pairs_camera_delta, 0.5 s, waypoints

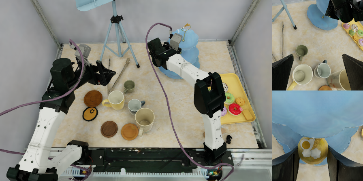R 199 -182 1012, 56 -39 73, 80 49 -35, 45. L -125 -83 771, 63 -53 56, 75 26 -60, 89. Camera 950, -4 -49 -87

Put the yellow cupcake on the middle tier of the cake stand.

R: position x=+7 y=-8 z=+12 rotation rx=-0.7 ry=-1.2 rz=+1.5 grip=-4 | L: position x=+0 y=+0 z=+0
